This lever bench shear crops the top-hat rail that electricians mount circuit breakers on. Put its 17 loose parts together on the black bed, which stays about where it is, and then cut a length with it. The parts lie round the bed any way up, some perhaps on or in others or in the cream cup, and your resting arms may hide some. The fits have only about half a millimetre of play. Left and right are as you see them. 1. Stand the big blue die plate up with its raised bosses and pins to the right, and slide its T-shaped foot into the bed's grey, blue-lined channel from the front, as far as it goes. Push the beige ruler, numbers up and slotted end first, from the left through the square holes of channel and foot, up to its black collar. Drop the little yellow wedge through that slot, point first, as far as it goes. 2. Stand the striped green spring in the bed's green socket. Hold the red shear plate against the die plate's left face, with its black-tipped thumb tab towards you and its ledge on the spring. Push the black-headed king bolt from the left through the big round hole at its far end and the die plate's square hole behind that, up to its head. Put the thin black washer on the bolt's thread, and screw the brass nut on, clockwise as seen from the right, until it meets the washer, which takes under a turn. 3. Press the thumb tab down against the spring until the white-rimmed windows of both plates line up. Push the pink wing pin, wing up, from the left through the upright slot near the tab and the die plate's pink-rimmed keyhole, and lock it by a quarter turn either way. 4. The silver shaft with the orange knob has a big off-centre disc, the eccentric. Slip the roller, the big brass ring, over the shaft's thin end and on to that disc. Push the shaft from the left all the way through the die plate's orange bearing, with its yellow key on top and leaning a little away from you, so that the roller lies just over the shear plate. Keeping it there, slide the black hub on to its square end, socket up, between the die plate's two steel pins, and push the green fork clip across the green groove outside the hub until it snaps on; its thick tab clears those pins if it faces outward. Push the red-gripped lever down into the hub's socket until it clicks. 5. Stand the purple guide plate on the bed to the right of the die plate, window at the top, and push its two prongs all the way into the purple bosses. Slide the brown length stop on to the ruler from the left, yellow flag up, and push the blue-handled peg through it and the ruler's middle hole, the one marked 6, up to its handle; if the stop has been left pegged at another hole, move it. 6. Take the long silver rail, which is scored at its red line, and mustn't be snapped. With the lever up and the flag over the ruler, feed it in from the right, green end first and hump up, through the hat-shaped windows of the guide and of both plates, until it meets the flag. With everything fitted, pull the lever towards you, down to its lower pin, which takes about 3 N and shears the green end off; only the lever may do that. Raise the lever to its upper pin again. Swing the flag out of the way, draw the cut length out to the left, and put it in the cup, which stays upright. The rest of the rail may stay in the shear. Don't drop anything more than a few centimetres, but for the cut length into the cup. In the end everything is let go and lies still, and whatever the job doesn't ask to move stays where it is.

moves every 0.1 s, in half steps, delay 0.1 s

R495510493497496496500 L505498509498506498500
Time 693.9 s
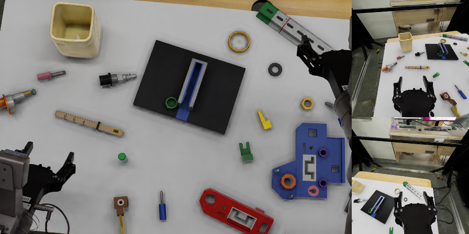C579 R559712324494558582600501507070e564707197 L440746282520557580597499476070e411675158

R490522485495490495500 L513494520493510497500
R482540470488482490494 L518482542492516497500
R480554458484478486495 L524472555489522495500
R486540470488484490500 L513474547495516497500
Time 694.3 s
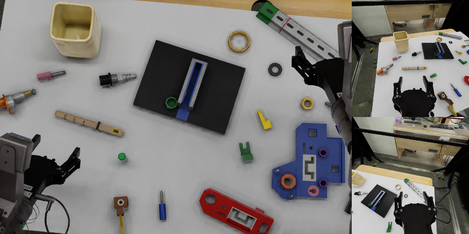C579 R555719319489563577598496517066e570705194 L445745287531563571594493466070e407680164

R489540467488486490491 L507472549495516497500
R484548458484480488491 L509478551487520494500
R486544460486482490494 L502472554492516497500
R492542457486484490490 L496474557492514497500
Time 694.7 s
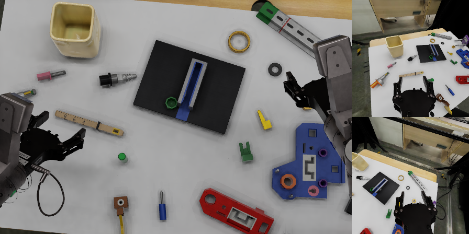C579 R553727312486571569595491529058e578701191 L447740297541566563589487455070e400687177

R489548449482482490491 L496476559487516494500
R491544453484484490494 L490474560489512495500
R493542452484486490491 L488474558489510493500
R492546445480484491492 L488476556487510492500
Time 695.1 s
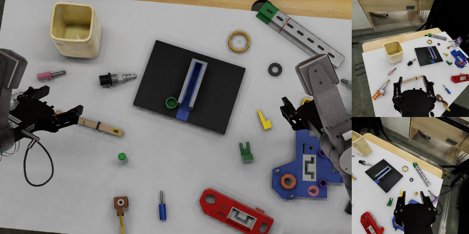C579 R551736303483579559591489541047e586697188 L447737306551570550582476449070e393692194

R494542446483484492495e542472496 L483478553491508493500
R498540446482484490500 L488476542493506493500e465486566
R501542439480484491500 L490478532491506493500e466480557
R498538442481486493500 L486480530493504495500
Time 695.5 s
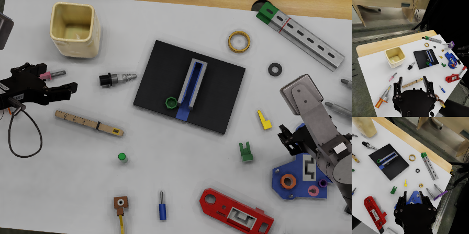C579 R551744291482587546585489552043e593692187 L445732314558570542578468447070e388691207

R501536439481486493500 L492488517
R503536435479486493500 L497498507
R505534437480488491500 Le485486506
R503528447483490492500 Le481482507
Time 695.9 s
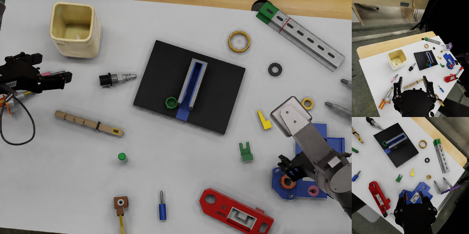C579 R551751279484593532579493561043e599687187 L444730317560569541577465447070e386690211

R502520455485490496500 L498502498
R505514465490492497500 L500504498
R504512471492494497500
R501512476492496497500 Le485484506
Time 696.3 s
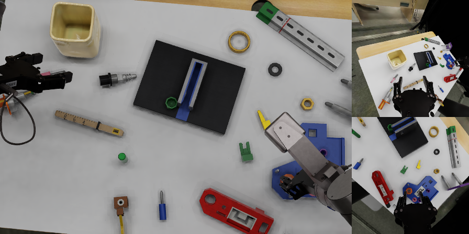C579 R552755272485596524576496565043e602684188 L444730317559569541577466447070e383687212

R499512482494498499500 Le481480507
R499512490 L495504497
R499514492498498498500 L497504496
R499516490e507496507
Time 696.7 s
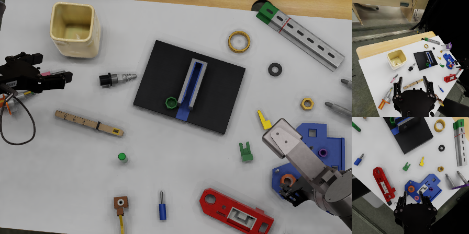C579 R552757269485597521575497566043e603683188 L444731316559569541577466447070e381685212

R499514494498498498500
R501512494 Le483482508
R502506498 Le483482508
L498504498
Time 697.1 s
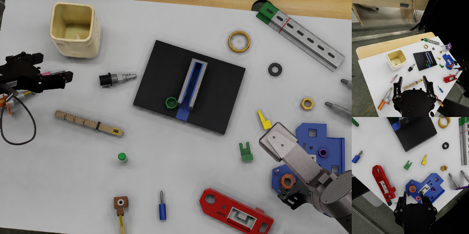C579 R552759268486597520574497567043e604682189 L444730317559569541577466447070e380684212

hold
hold
hold
R498514502
R497524505498498500500
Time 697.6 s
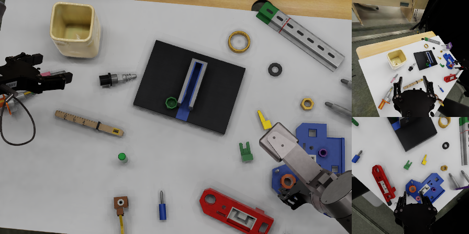C579 R552760268486597519574497567043e604683189 L444731316559569541577466447070e379683213

R495524507
R497512507
R497510505
R497512505
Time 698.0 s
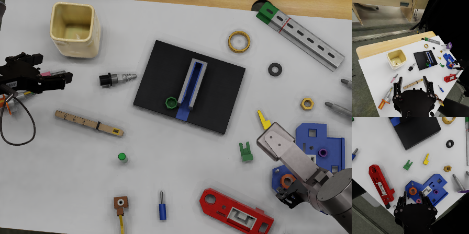C579 R552764269486597519574498568043e603684191 L444731316559569541577466447070e379683213

R495514505
R497514505
R497514505
R497512505
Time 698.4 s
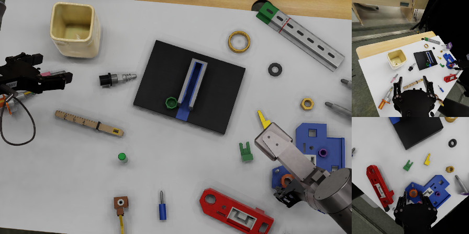C579 R551767269486597518573498568043e602685191 L444731316559569541577466447070e379683213

R497504505500500500460
R499500504502500500460
R498498502502500500471
R498500502500500500473
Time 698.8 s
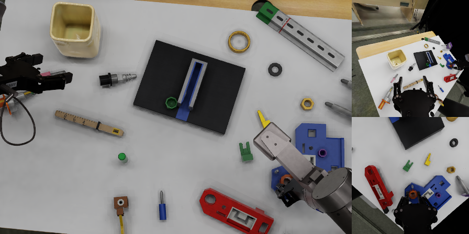C579 R551768270486597519573497568028e602686191 L444731316559569541577466447070e379683213

R500500502500500500473
R498500502500500500473
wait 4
R500488500
R500478500
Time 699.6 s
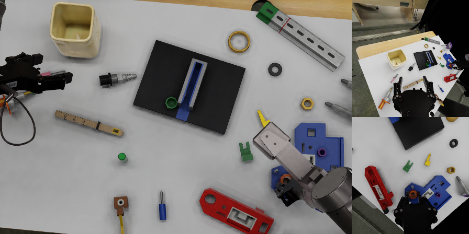C579 R551767269486597518573498568028e602685191 L444731316559569541577466447070e379683213

R498462502501500506490
R498456502499500510490
R497458505497498523490
R489462506495498533490
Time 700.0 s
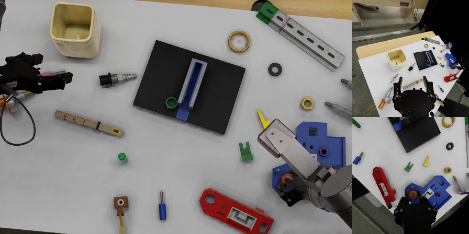C579 R548760269476596516572507569028e604682191 L444731316559569541577466447070e379683213

R489466510493500535490
R481466509493500537490
R471464512497500537490
R465464513497502537490e505494503
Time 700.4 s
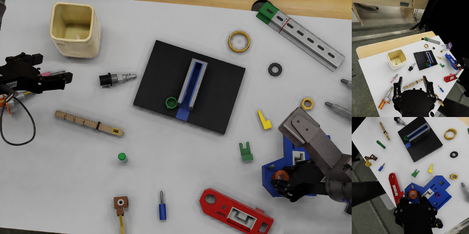C579 R543752271450586512567529568028e607679191 L444731316559569541577466447070e379683213

R455464512497502539490e498504502
R454464515499502538490
R446462516499504538490
R442462518501506538490
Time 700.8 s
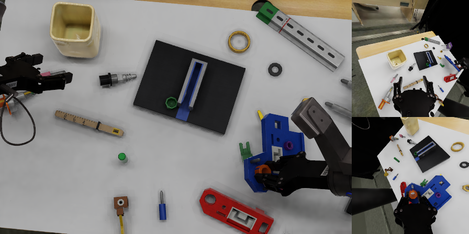C579 R533745273429569511557548566028e605681191 L444731316559569541577466447070e379683213

R436462519502508540490
R434462518502508540490
R434466518504508540490
R432468518506510540490
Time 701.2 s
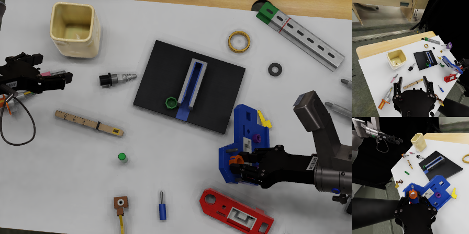C579 R520738276413546517545561565028e598688189 L444731316559569541577466447070e379683213

R433474514506512540490
R433476512506512540490
R437482511506514540490
R441482512508516539490
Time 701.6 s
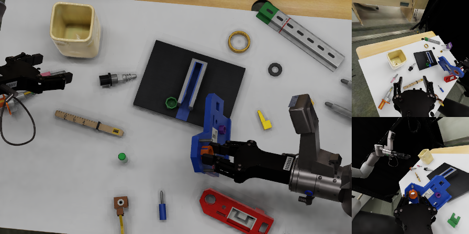C579 R507733280406520527533569565028e587696187 L444731316559569541577466447070e379683213

R449492509507518535490
R455498509509518533490
R472498504505510521490
R480504503505514521490
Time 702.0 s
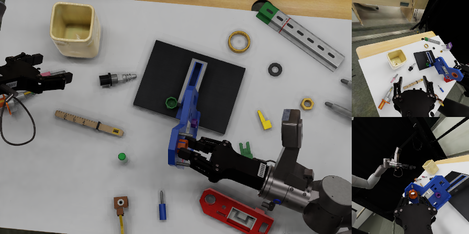C579 R498733281407499537525571565028e576701185 L444731316559569541577466447070e379683213

R485506508510520525490
R486512502503514520490
R494510501501506510490
R500510502503504506490
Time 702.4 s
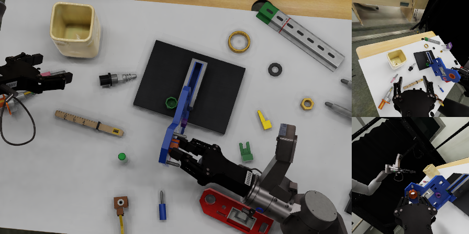C579 R496735282412486546523571566028e569703184 L444731316559569541577466447070e379683213

R500510502
R498508502503502504490
R499508504503502504490
R501508504503504504490e506502513
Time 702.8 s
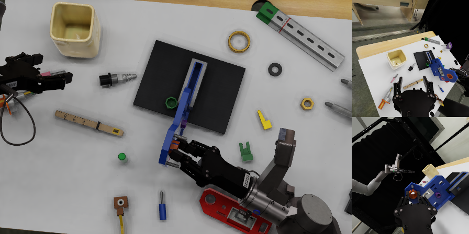C579 R496738282413484547523571567028e567704185 L444731316559569541577466447070e379683213

R501502504e512500512
hold
hold
R502496502
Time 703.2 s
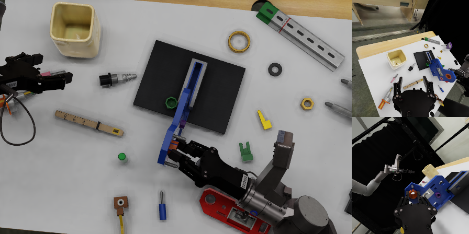C579 R496739282414483548523571567028e568704187 L444731316559569541577466447070e379683213

R502496502
hold
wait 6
R503504504
R505510507
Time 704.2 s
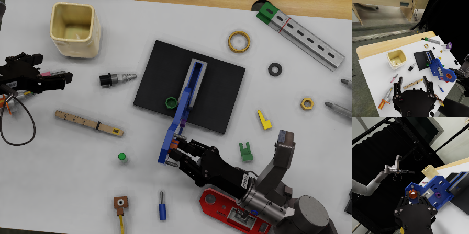C579 R496739282414482548523571567028e568704187 L444731316559569541577466447070e379683213

R503506506
R501502504
hold
hold
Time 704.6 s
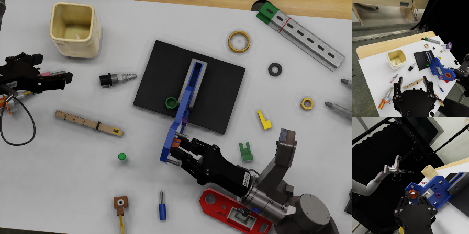C579 R497739283414482548523570567028e568704188 L444731316559569541577466447070e379683213

R501502504
R501502506
R503502508
R503502508
R503502510
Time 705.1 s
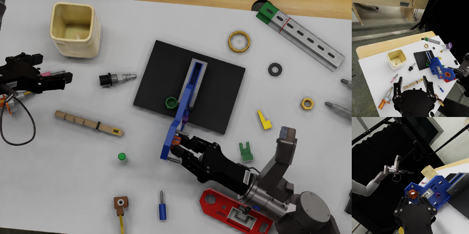C579 R497739284414482548523570567028e569704189 L444731316559569541577466447070e379683213

R504502512e515500518
R504502514e517500522
R504502512
R504502514
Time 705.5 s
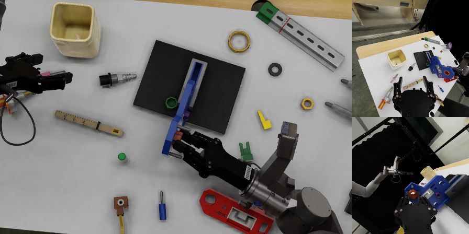C579 R498739287414482548523571567028e570704192 L444731316559569541577466447070e379683213

R506502513
R506502513
R506502513
R504502516
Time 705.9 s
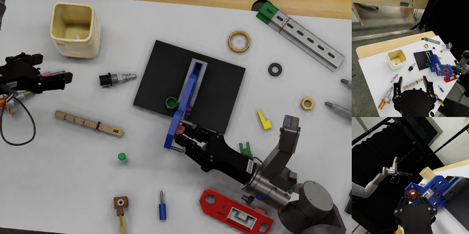C579 R499739290414482548522571567028e571705194 L444731316559569541577466447070e379683213

R504502516e511500523
R506502515e513498522
R504502514
R504502514
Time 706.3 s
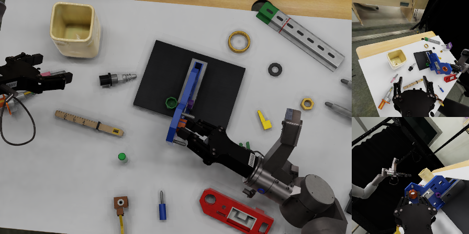C579 R500739293414482548522571567028e572705197 L444731316559569541577466447070e379683213

R506500513
R506502513
R506502515
R504502516
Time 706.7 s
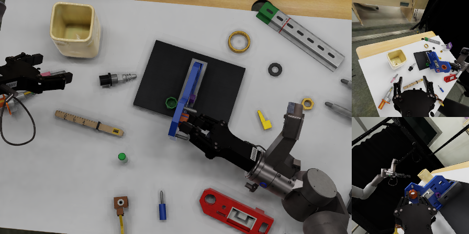C579 R501739295414482548522571567028e572705200 L444731316559569541577466447070e379683213

R504500516
R506500515e509498521
R506502515e511496523
R504502514
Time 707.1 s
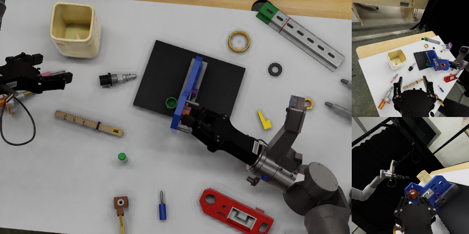C579 R502739298414482548522571567028e573705202 L444731316559569541577466447070e379683213

R504500514
R506500513
R506502515
R504502516
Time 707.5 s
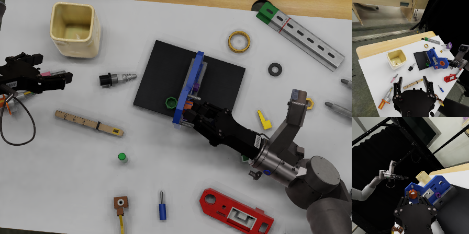C579 R503739301414482548522571567028e573705205 L444731316559569541577466447070e379683213

R504500516
R504500514
R504500514e507496521
R504500512e509496521
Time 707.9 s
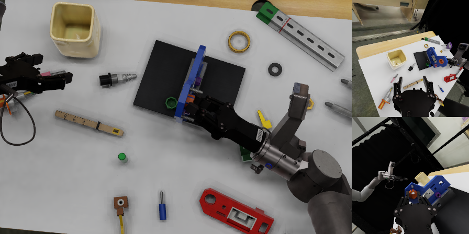C579 R503739304414482548522571567028e573704208 L444731316559569541577466447070e379683213

R503502508
R503502508
R503500508
R503500506
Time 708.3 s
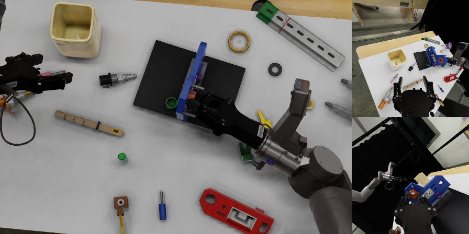C579 R504739305414482547522571567028e574704210 L444731316559569541577466447070e379683213

R503500506
R501500506
R501500504
R503500504
R503502506
R503502506
R501500504
L500502500503508506500
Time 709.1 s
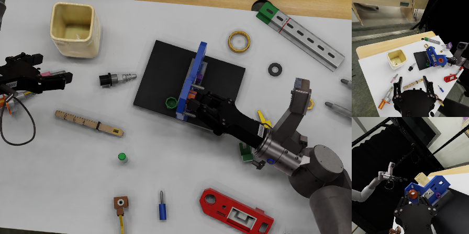C579 R504739305414482547522571567028e574704210 L444731316559569541577466447070e379682213

R500498502 L500502500507514509500
R502498502500500500514 L502508500514520514494
R502500502500500500511 L503516495519524518494
R512502496500500500509 L507524491519528518489
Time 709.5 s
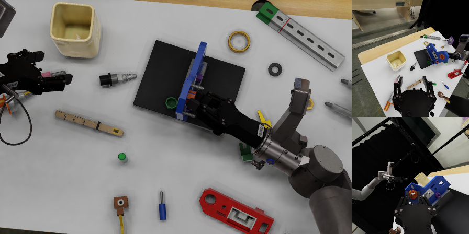C579 R504739305414482547522571567036e575704210 L444732317558571540572479434066e376678215

R521506489 L511530490519528518492
R534510483 L511538492517528518488
R541512478 L515540492516528516491
R551512478493504483500 L513542494519526518488
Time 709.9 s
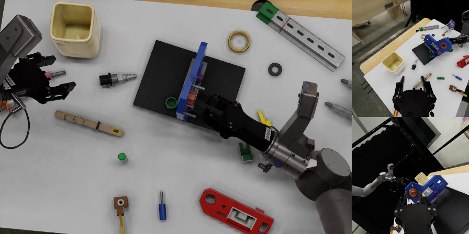C579 R509740302414481547522571568037e579702207 L447739316557573539558498419052e373675218

R560510481489506467500e583460448 L515546492519526518491
R566496482489504465500e590450451 L517544493516526516490
R569492486487502465500 L520544495514526514494
R547492491493502477500 L516528498509516509500
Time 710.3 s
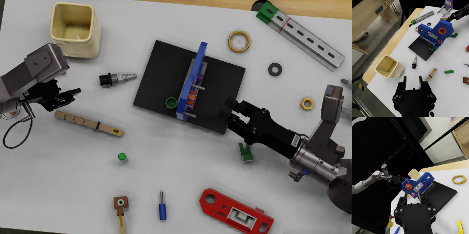C579 R522740301415507552541569559037e592695200 L449747315555574538541516410040e374676221

R550488497495502479500 L514526498509514509500
R561490499490504475500 L514530502514520512500
R559484504493504477500 L514530500512516510500
R557484502493504477500 L516526502512516510500
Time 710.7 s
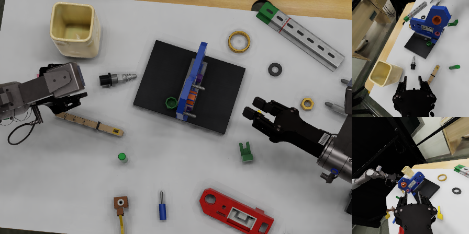C579 R533738301418522553553565555037e602686196 L452753315553576538529526408039e376678223

R565484505490504473500 L519528505514520512500
R558484508492504475500 L517524506511518508500
R554482508492502475500 L517524508507512505500
R551486505490502475500 L516524510505508505500
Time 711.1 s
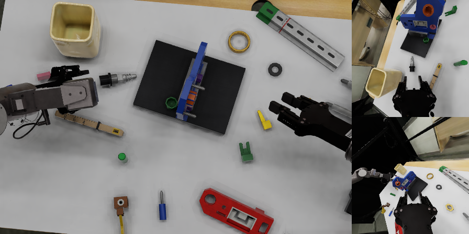C579 R544735302425540553565558549037e609677194 L455758317552576539516536408039e378680226

R550484509495504477500e520468497 L517522508505508503500
R527490502496502486500e507486495 L511512505
R523494503496502486500 L504506501
R525496505493502483500
